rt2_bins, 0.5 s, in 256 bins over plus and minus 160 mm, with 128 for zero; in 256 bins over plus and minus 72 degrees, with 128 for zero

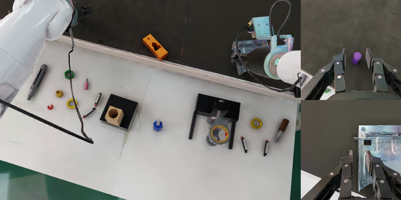R 678 -190 259, 55 16 -82, 29 -96 1, 23. L 733 361 275, 61 27 -74, 40 -92 -1, 37. Camera 232 5 931, 34 7 -94, 20 -98 0

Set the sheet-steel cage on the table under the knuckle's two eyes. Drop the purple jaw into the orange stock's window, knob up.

0 130 128 126 128 128 128 196 129 129 126 128 128 128 156
